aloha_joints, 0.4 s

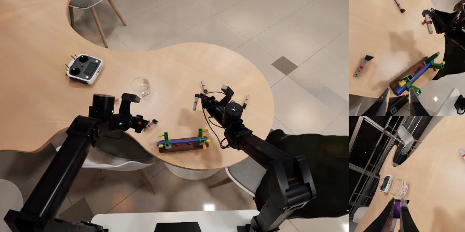R joints 15 106 61 36 -13 56, 517 -124 177, 86 48 -18, 11 -51 -85, 8. L joints -15 91 84 -44 32 -3, 383 114 218, 36 -64 -68, -47 -75 46, 27. Camera 48 6 877, 48 -1 -88, -3 -100 -1
[-0.270, 1.581, 1.466, -0.767, 0.560, -0.050, 0.31, 0.262, 1.848, 1.067, 0.630, -0.234, 0.980, 0.09]

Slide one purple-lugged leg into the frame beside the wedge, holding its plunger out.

[-0.271, 1.794, 1.799, -0.894, 0.944, -0.586, 0.32, 0.355, 1.853, 1.011, 1.046, -0.431, 1.570, 0.00]
